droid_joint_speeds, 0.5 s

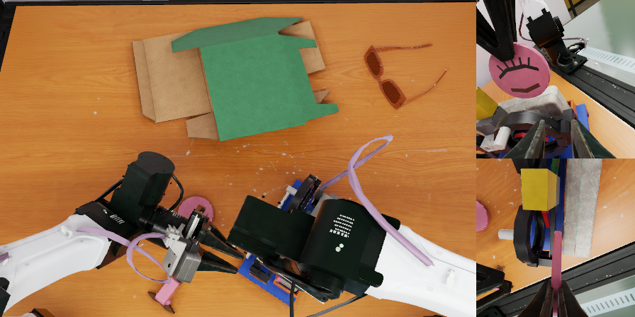R joints 66 82 77 -78 6 99, 121 -72 177, 15 7 -99, -54 -83 -15, 6. L joints -35 85 31 8 74 72, 131 15 127, -40 -90 -20, -78 44 -44, 20. Camera -7 -6 850, 40 2 -92, 0 -100 -2

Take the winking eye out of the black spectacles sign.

[0.00, 0.00, 0.00, 0.00, 0.00, 0.00, 1.00, 0.00, 0.23, 0.30, -0.33, -0.01, -0.41, 0.77]
